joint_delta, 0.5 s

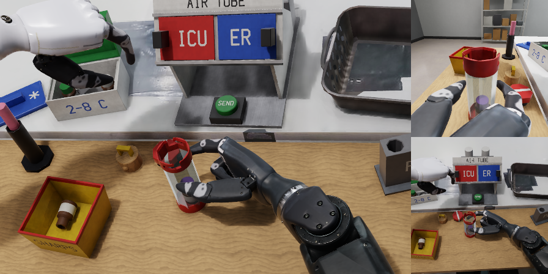R joints -30 -9 28 22 11 4 21, 440 68 53, -21 97 -10, 98 21 -2, 41, tips 8 88 167, 8 148 177, -5 102 119, -25 104 120, -43 106 119. L joints -81 57 -86 -2 9 0 -4, 503 134 188, 22 -25 -94, 63 -70 33, 27, tips -17 88 165, -18 140 176, -2 100 118, 18 103 120, 36 106 119. Camera 18 -210 693, 58 31 -76, 22 -95 -22

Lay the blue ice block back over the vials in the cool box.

R500500500500500500500459t500500500i500500500 L613585576574385584520506t500501500i500499500m500500500
